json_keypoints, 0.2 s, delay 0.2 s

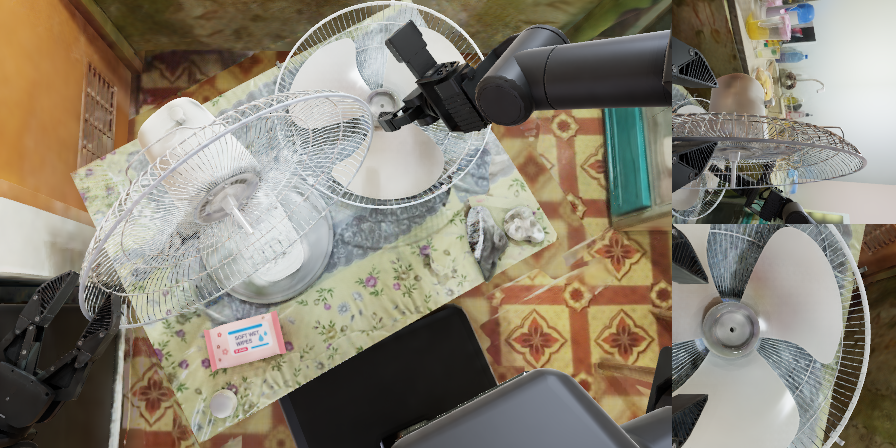R 547 -191 123, 41 11 -91, 35 -93 4, 94. L 354 321 421, 66 -74 -12, -74 -67 0, 50. Camera 231 61 1047, 15 -6 -99, -35 -94 0
{"right": {"points": [498.5, -204.6, 231.7, 527.2, -138.0, 120.3, 567.4, -244.6, 125.3]}, "left": {"points": [274.5, 409.4, 435.7, 328.0, 297.5, 420.7, 380.1, 344.1, 421.1]}}

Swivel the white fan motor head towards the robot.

{"right": {"points": [426.7, -261.9, 258.5, 469.9, -188.5, 156.6, 505.7, -296.7, 157.6]}, "left": {"points": [328.7, 439.3, 436.2, 360.5, 319.3, 421.7, 420.7, 355.8, 422.3]}}
